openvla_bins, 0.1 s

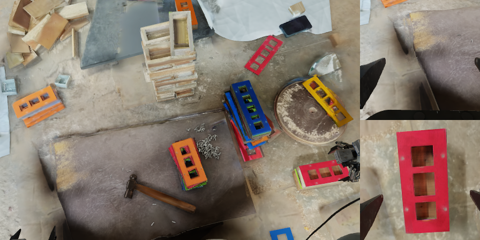R 560 173 1089, -21 44 87, -15 -90 42, 101. L -426 324 895, -8 -48 87, 100 -8 5, 101. Camera 1161, 0 -42 -91

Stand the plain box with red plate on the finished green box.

done
